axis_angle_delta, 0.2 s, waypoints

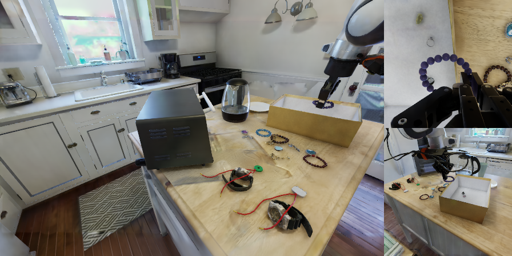R 437 -260 162, 14 -9 -99, -2 100 -9, 9. Camera 302 467 382, 71 -53 -47, -63 -78 -6

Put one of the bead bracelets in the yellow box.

position: 1.3 -4.2 -0.3; rotation: -0.14 0.15 0.98 1.9; gripper: 0.0
